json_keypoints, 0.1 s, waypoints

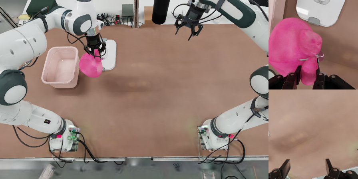R 444 -254 454, -24 23 -94, -46 -88 -10, 73. L 410 260 322, -16 3 -99, 32 -94 -8, 30. Camera -201 23 1144, 41 0 -91, 0 -100 0
{"right": {"points": [473.2, -281.1, 567.5, 465.7, -212.6, 458.9, 422.7, -294.6, 449.9]}, "left": {"points": [428.8, 256.9, 440.4, 418.1, 237.0, 319.9, 402.0, 283.8, 323.8]}}

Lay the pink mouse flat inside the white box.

{"right": {"points": [468.2, -285.8, 567.6, 461.0, -220.0, 457.3, 418.4, -302.0, 450.1]}, "left": {"points": [467.5, 306.9, 432.0, 441.7, 315.3, 314.6, 431.4, 331.6, 319.8]}}
